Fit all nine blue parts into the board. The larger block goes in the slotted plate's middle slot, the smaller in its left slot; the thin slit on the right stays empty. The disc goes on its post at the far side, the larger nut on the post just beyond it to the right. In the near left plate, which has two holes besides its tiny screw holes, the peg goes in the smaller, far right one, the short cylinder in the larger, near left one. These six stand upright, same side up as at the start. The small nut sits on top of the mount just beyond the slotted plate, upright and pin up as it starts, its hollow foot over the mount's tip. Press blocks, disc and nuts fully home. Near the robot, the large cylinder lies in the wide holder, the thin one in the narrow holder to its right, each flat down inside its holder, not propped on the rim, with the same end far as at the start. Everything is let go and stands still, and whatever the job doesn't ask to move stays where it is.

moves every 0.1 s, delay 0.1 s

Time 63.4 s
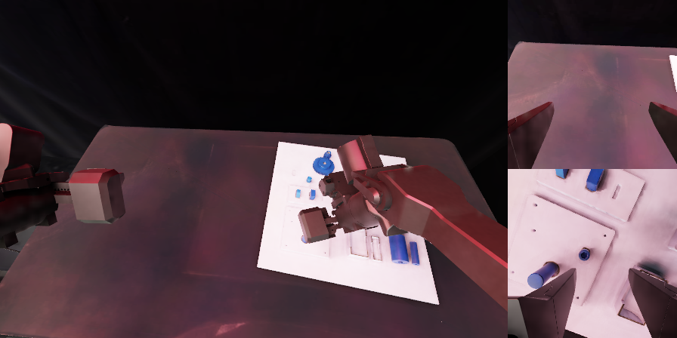C556 R542622295496598519598500522047 L438571297503566575600500496086

hold
hold
hold
R509501499501503500500
R530503495502510500500
R556507488503518500500
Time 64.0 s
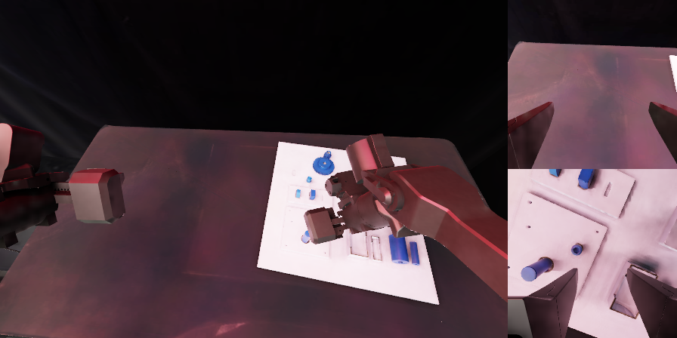C556 R547621294496598520598500520044 L438571297503566575600500496086

R571509480504523500500
R571511472504524500500
R558510471503521500500
R536507478502514500500
R514503491501506500500
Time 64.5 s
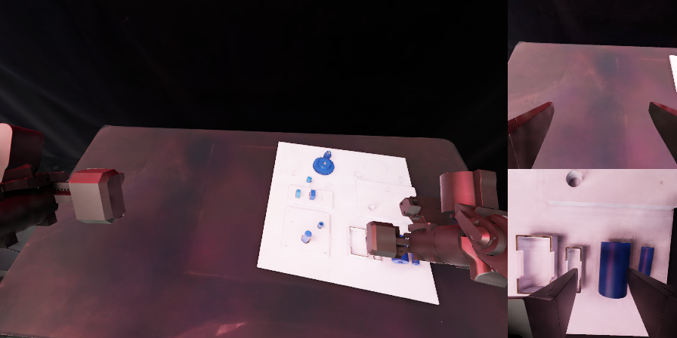C556 R577625283505596526599500484044 L438571297503566575600500496086

R503501498
hold
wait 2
R500507502
R501521506
R501526507
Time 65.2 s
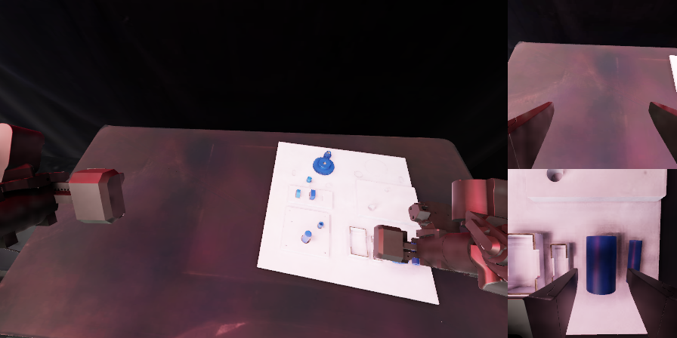C556 R579627283506596527598500481044 L438571297503566575600500496086

R501515504
R501504501
hold
hold
hold
R500500500500500500478
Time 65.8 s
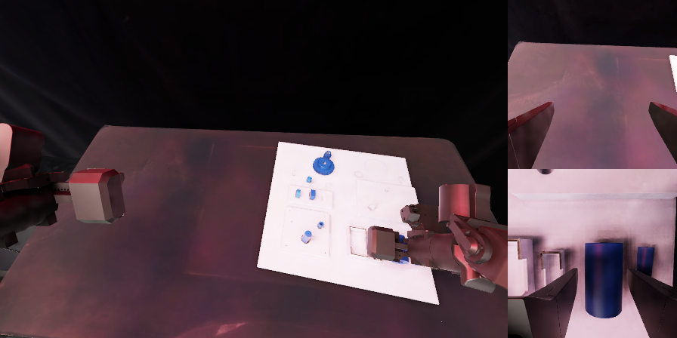C556 R579632284505596527598500481044 L438571297503566575600500496086

R500500500500500500478
R500500499500500500491
R500500500500500500494
R500500500500500500494
R500499500500500500494
R498491500500500500504
R496483501
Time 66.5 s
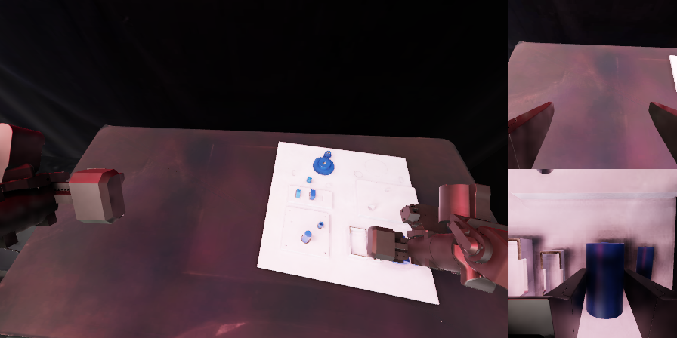C556 R579632284505596526598500481029 L438571297503566575600500496086

R485476503
R475474504
R482483503
R494494501
hold
